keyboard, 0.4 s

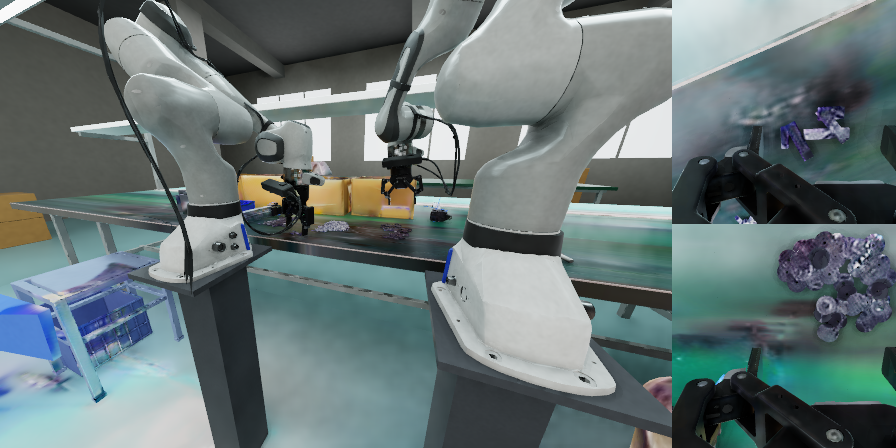R 255 138 770, 11 99 -4, -93 12 34, 88. L -138 215 677, -9 99 8, -72 -12 68, 86. Camera 225, 0 27 96, 100 0 0

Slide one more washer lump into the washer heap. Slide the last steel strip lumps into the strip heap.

L> a4 f1 w3
